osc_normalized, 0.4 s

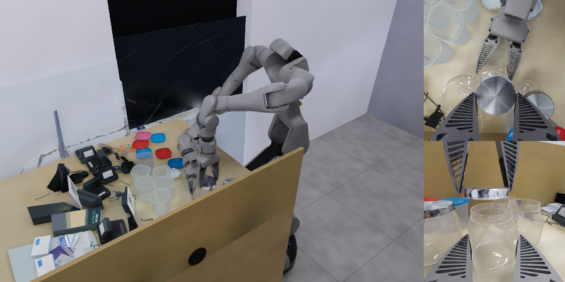R 472 199 57, 1 96 -28, 100 -1 0, 96. L 456 230 161, -1 1 -100, -96 -29 1, 83. Camera 897 1481 1294, -28 -77 -56, -94 34 0

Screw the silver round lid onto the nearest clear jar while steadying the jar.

[0.000, 0.000, 0.000, 0.000, 0.000, 0.000, 0.08, 0.026, -0.014, -0.130, -0.009, -0.002, -0.068, -0.21]
